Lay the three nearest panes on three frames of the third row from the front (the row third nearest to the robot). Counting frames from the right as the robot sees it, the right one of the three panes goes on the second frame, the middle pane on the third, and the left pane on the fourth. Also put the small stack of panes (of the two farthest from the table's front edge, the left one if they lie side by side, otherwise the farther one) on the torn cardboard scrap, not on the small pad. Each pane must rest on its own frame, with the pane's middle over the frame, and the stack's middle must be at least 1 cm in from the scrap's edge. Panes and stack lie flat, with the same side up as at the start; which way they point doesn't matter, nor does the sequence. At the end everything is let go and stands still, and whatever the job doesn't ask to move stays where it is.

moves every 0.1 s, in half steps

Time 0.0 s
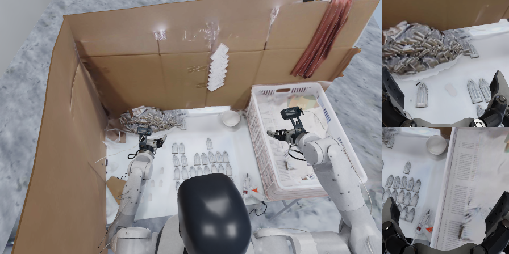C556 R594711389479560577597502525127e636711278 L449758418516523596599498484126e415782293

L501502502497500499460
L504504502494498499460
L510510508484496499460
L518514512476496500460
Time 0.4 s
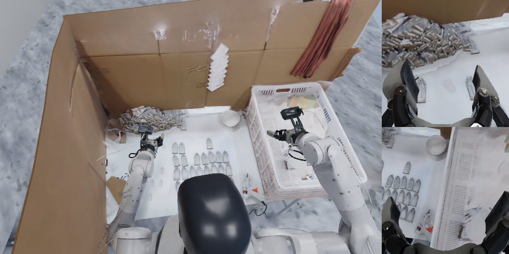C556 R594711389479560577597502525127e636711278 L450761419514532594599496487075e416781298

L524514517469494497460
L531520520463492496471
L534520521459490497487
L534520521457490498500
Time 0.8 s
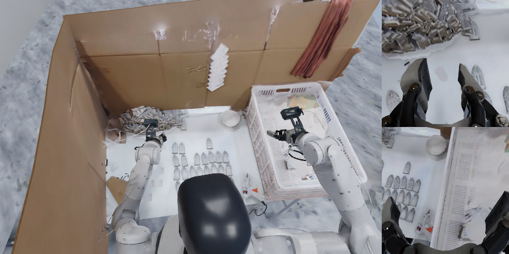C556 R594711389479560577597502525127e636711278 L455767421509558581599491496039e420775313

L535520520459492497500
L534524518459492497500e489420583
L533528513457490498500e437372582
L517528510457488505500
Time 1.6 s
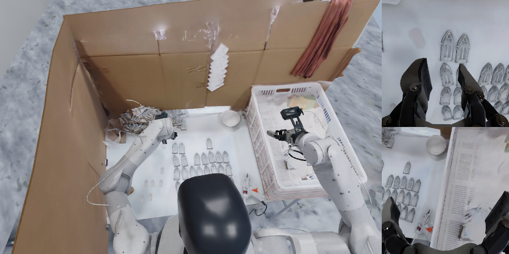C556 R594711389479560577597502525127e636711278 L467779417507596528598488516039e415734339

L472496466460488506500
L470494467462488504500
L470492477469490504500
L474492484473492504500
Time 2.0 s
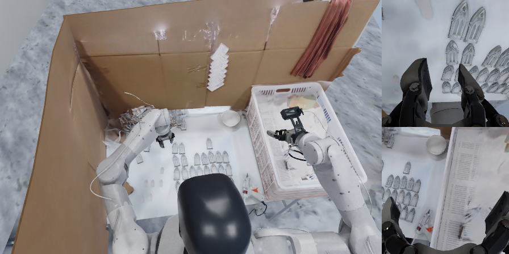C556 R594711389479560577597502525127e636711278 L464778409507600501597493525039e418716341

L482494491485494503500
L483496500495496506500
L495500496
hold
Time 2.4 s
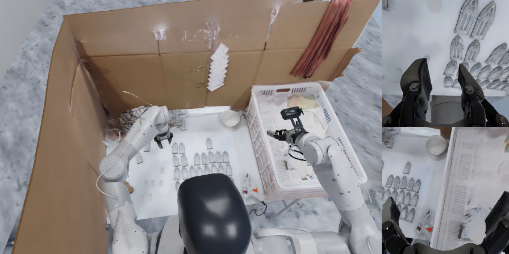C556 R594711389479560577597502525127e636711278 L462778408505600496596496528039e421711342

hold
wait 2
L500504500e501500502
L502518499497500499500e509500503
L500538500494498502500e519500506
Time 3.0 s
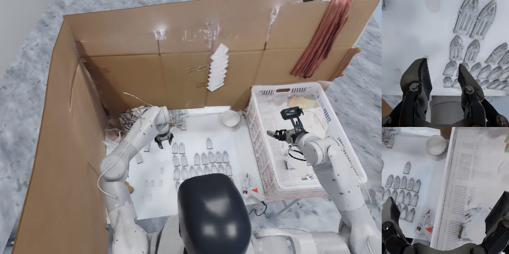C556 R594711389479560577597502525127e636711278 L463780408506600494596496528039e422711343

L495552503493494505500e528500510
L487560509496492505500e531500510
L477560516497490507500e534498511
L468554524501486509500e538498510
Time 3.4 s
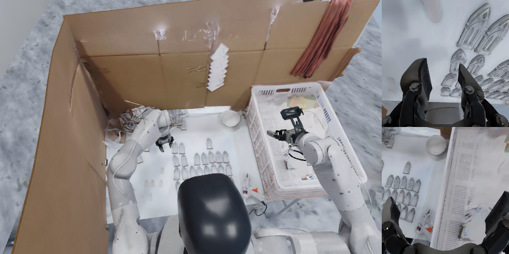C556 R594711389479560577597502525127e636711278 L462790409505599491594498533039e427711344

L464544537508486512500e537498508
L462532543512486511500e536498507
L464520547514486510500e532496505
L461508546514488510500e528498505
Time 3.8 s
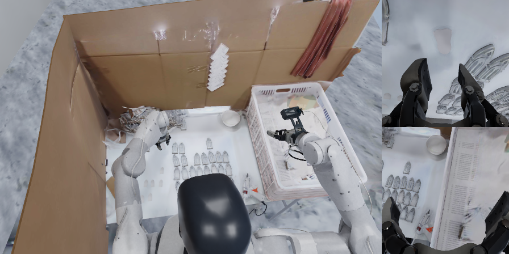C556 R594711389479560577597502525127e636711278 L456798418501600500590500544039e435711346

L471500539513492508500e521498502
L481498525509496506500e513496501
L492498510e506498501
L495498503
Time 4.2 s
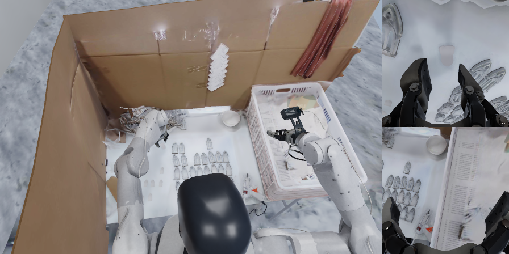C556 R594711389479560577597502525127e636711278 L453798422498600505589500546039e438710346

hold
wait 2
L501504502
L504510499
L505512497
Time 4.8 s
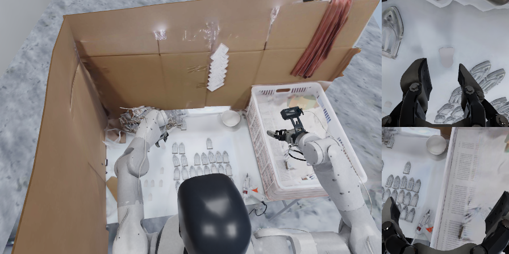C556 R594711389479560577597502525127e636711278 L453798423497600506589500546039e438711346

L507514495
L507516495
L504514495
L504512495
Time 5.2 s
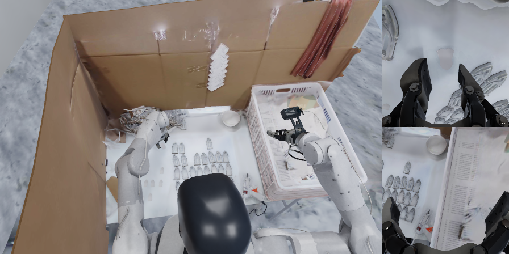C556 R594711389479560577597502525127e636711278 L453800422497600506589500546039e438712346

L507516495
L504514495
L502514496
L503514498
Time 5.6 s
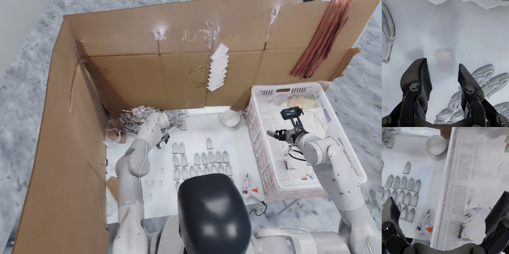C556 R594711389479560577597502525127e636711278 L454802422497600505589500546039e438713347

L505514497
L505510497
L503510498
L503510498
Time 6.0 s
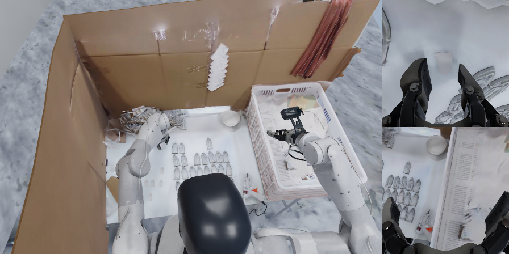C556 R594711389479560577597502525127e636711278 L454804422497600505589500546039e438714347

L502512496
L502510499
L502510499
L502508499
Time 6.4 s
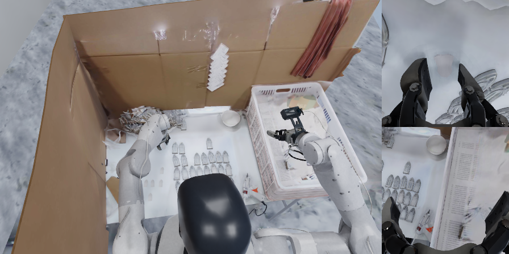C556 R594711389479560577597502525127e636711278 L454805422497600505589500546039e439715347

L502508499
L500500500
hold
hold
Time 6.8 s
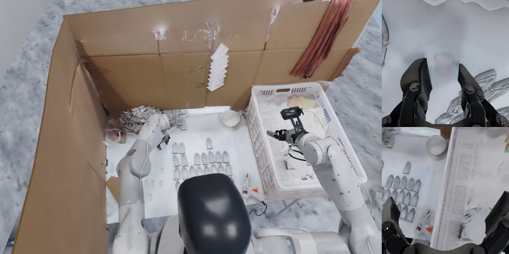C556 R594711389479560577597502525127e636711278 L454805422497600505589500546039e439715347

hold
L500502500500500500461
L500502500500500500461
L500502500500500500476
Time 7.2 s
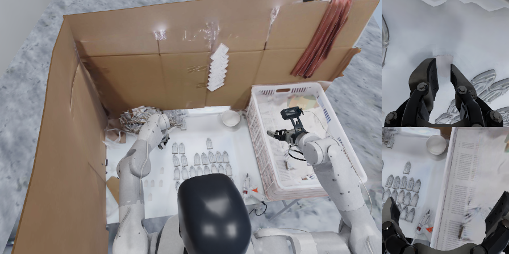C556 R594711389479560577597502525127e636711278 L454805422497600505589500546016e439715347

L500502500500500500484
L500502500500500500484
L502502499500500500484
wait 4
L499478496
L498454494
L493442490
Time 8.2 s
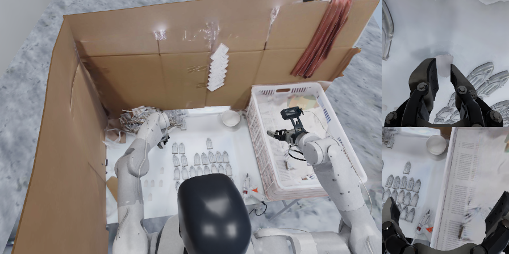C556 R594711389479560577597502525127e636711278 L454802421497600505589500546016e438712346

L489446484
L494470487
L501488497
hold
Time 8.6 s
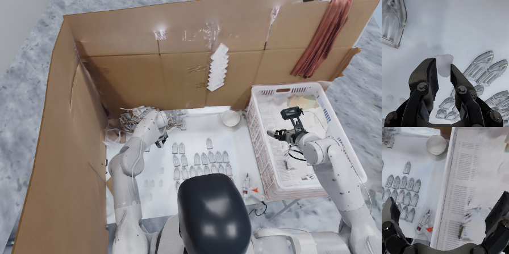C556 R594711389479560577597502525127e636711278 L453795419497600505589500546016e434705345

hold
hold
L497498499501502502490e499494498
L488498496502508506490e498486497
L476498490503514512490e495474493
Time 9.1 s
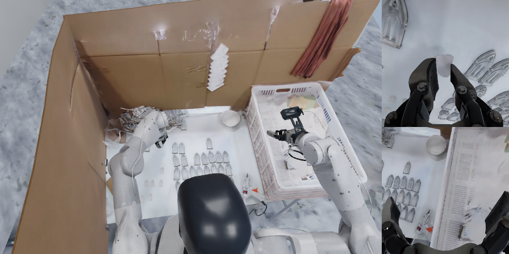C556 R594711389479560577597502525127e636711278 L452795418495600507590502543016e434703344

L461498483504520517490e495462489
L450500473502526518490e494452485
L434500463502526521490e494446480
L419500449499526523490e492440474
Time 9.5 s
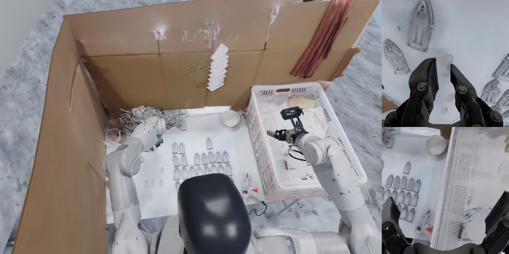C556 R594711389479560577597502525127e636711278 L441795413483598511596513525016e433693341

L409502434496524519490e491436470
L401502420494520516490e491434462
L396500402492514513490e489432456
L400498386492510506490e489434452
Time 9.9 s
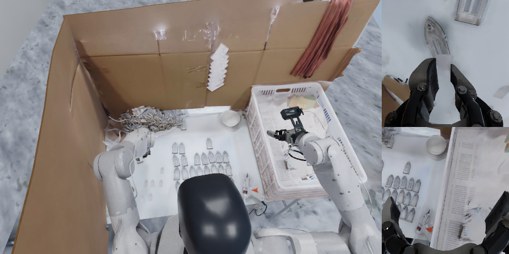C556 R594711389479560577597502525127e636711278 L423796396476596511597523510016e431680333

L407498375491504501490e489436449
L419498368491498497490e489444449
L438498370493494493490e489450449
L455496378494490492490e490456451
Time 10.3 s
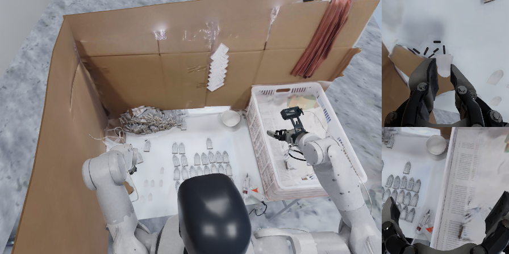C556 R594711389479560577597502525127e636711278 L409796371479598506597520510016e429669323

L472498388495490489490e492464457
L485498408498490487490e494472463
L494498431499490491490e495480472
L496498459499494496490e498488482
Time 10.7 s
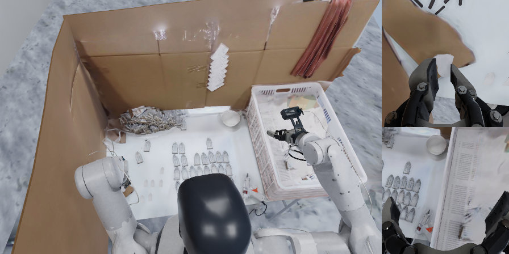C556 R594711389479560577597502525127e636711278 L406796354486599504598513516016e428664317

L500500483e497496492
L499500496
hold
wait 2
L498506501
